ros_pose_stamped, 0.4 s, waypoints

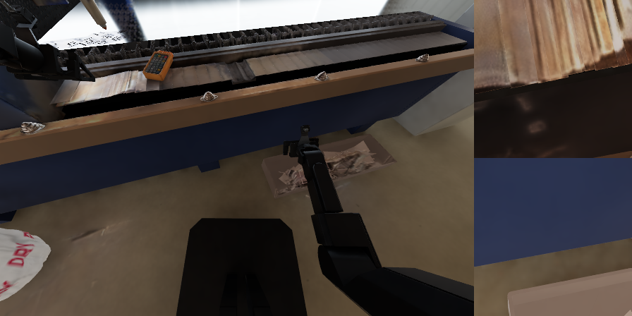R 604 -258 -220, 84 -6 -53, 2 -99 14, 99. L 627 523 69, 58 12 -80, 10 -99 -8, 99. Base. Camera 218 24 295, 50 0 -87, 0 -100 0
right_pose: {position: {x: 0.6041, y: -0.2580, z: -0.2205}, orientation: {x: 0.875, y: 0.042, z: 0.480, w: 0.055}}
right_gripper: {position: 0.0990}
left_pose: {position: {x: 0.6270, y: 0.5227, z: 0.0694}, orientation: {x: -0.949, y: -0.034, z: -0.310, w: 0.052}}
left_gripper: {position: 0.0991}
base: {forward: 0.0000, left: 0.0000, turn_left: 0.000}

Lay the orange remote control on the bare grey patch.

right_pose: {position: {x: 0.6040, y: -0.2580, z: -0.2203}, orientation: {x: 0.875, y: 0.042, z: 0.480, w: 0.055}}
left_pose: {position: {x: 0.6269, y: 0.5228, z: 0.0693}, orientation: {x: -0.949, y: -0.034, z: -0.310, w: 0.052}}
left_gripper: {position: 0.0997}
base: {forward: 0.0197, left: 0.0062, turn_left: -0.033}
